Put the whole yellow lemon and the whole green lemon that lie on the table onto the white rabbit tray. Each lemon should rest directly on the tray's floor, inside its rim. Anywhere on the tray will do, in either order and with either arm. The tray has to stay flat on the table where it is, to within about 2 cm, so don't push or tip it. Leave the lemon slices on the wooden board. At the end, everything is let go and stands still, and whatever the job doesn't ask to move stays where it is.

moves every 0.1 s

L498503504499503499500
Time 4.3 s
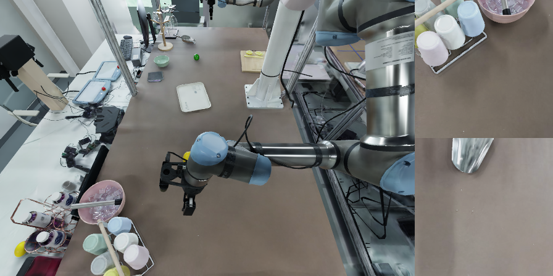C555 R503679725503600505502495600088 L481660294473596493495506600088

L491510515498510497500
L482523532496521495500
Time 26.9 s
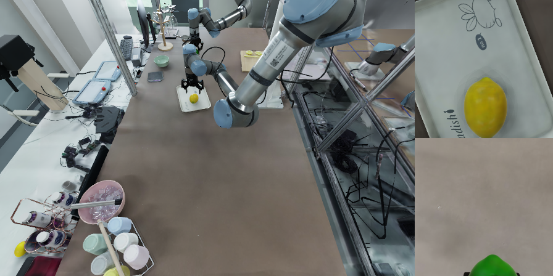C555 R470710621500600500401500484050 L473706486500600500600500490088

L497449444
L497450440
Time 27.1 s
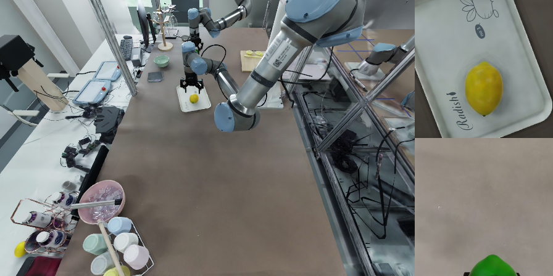C555 R470710621500600500401500484050 L473700480500600500600500490088

L497447432
L496443426
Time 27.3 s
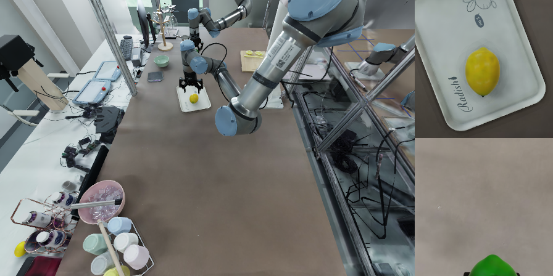C555 R470710621500600500401500484050 L473694472500600500600500490088

L497455442
L497458446
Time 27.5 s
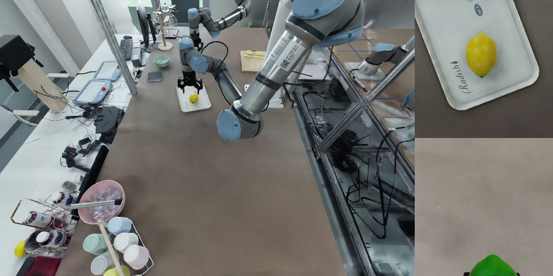C555 R470710621500600500401500484050 L472688464500600500600500490088

L498461450
L498470462
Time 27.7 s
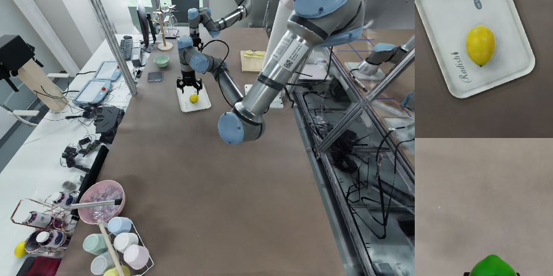C555 R470710621500600500401500484050 L472684458500600500600500490088

L499478473
L499487484
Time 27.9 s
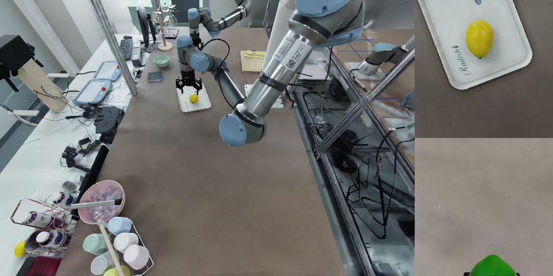C555 R470710621500600500401500484050 L472681454500600500600500490088

L499493491
L499496495
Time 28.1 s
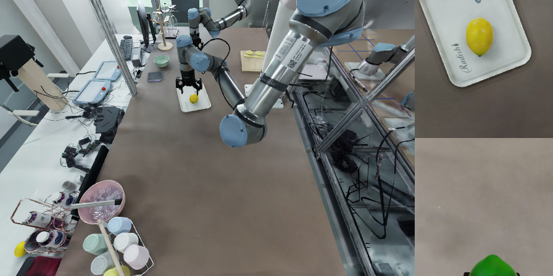C555 R470710621500600500401500484050 L472680453500600500600500490088

L499497498
L499498499
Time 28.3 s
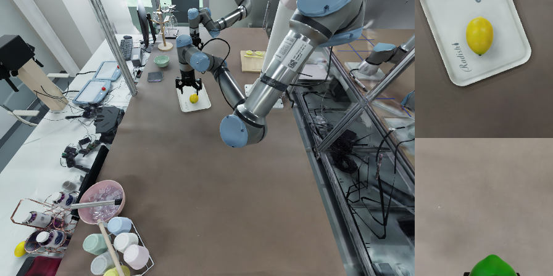C555 R470710621500600500401500484050 L472680453500600500600500490088

hold
hold
